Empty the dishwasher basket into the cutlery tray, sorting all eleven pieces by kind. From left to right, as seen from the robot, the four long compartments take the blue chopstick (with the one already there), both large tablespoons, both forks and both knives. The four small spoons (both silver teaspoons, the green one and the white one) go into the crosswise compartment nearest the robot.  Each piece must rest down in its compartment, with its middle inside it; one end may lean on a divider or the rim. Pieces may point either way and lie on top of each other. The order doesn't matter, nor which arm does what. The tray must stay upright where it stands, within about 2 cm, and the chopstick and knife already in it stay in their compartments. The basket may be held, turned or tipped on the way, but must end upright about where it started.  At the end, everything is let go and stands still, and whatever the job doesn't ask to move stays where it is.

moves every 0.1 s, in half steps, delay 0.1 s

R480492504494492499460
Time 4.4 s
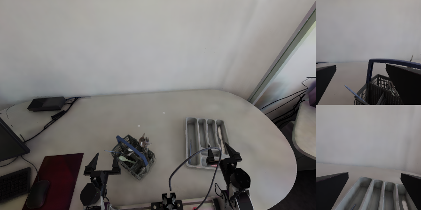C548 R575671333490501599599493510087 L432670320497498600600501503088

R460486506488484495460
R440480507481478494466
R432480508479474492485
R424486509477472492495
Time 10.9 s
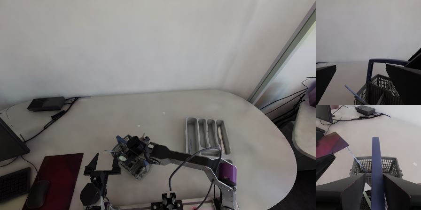C548 R458676330440565546560500580021 L432670320497498600600501503088

R499496506500500502486
R496496504500500502486
R496496502500500502486
R496496502
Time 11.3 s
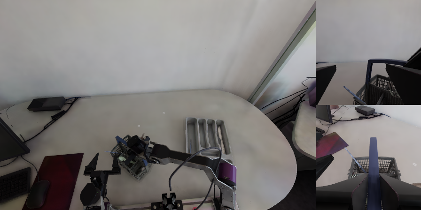C548 R458676330440565546560500580015 L432670320497498600600501503088

R498496502
R498496502
R498496502
R498496500
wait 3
R506492501502498500490
R514484503502494500490
R531486505502490500490
R545486508502490500490
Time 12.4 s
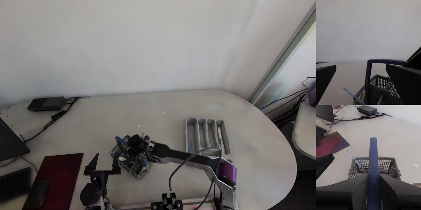C548 R459675330437565542556500583015 L432670320497498600600501503088

R557488511502490500490
R565488512502486500490
R573488514502484502490
R578488515502484502490
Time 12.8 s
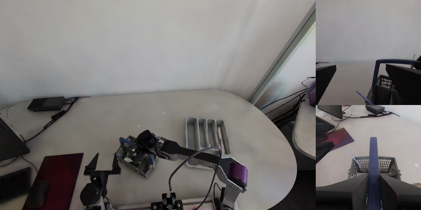C548 R467675331433566535547501588015 L432670320497498600600501503088

R578488515502484500490
R578488515502484500490
R575488513502484500490
R569488512502486502490
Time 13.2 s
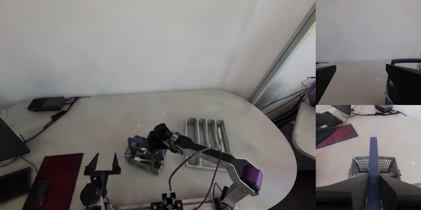C548 R480675333429566525534501594015 L432670320497498600600501503088

R549488508502492502490
R539488505502492502490
R534488503502490500490
R535488505500494500490
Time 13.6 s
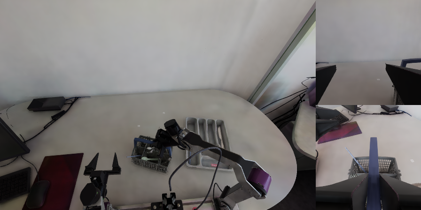C548 R489675335427565519526501597015 L432670320497498600600501503088

R531490505502496500490
R524490502502494502490
R522490502
R520492502502498500490
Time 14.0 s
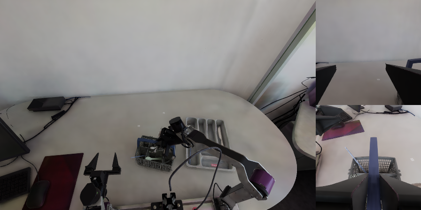C548 R493675335426565515521501598015 L432670320497498600600501503088

R518496500502498500490
R516498499502496500490
R516502499
R512502501
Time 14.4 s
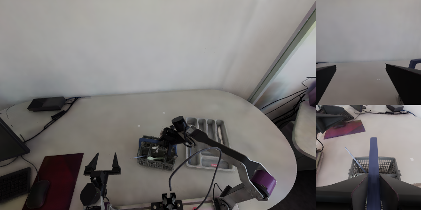C548 R496675336425565514519500598015 L432670320497498600600501503088

R508500501
R506500499
R506500499
R506500499
R506500499
R506500499
R504500500
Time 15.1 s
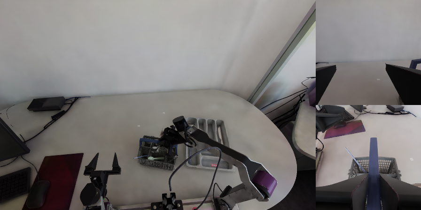C548 R496675336425565514519500598015 L432670320497498600600501503088

hold
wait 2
R500500498498500500526
R500500498498500500526
R500500500500500500520
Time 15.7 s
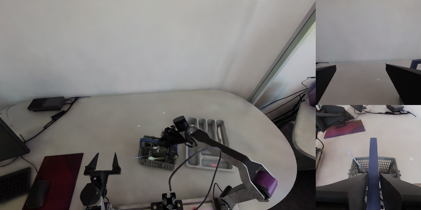C548 R497675336425565515519500598028 L432670320497498600600501503088

R500508500
R500508498
R500508498
R500506500
R518488496
R537472493
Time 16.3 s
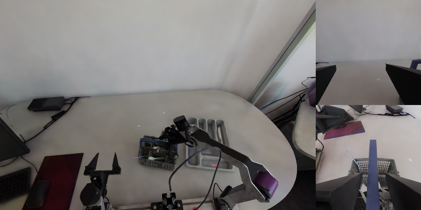C548 R498674336425565514519500598039 L432670320497498600600501503088

R540458496506498497506
R530452503512496495506
R510462517519490486500
R495474531524488478500
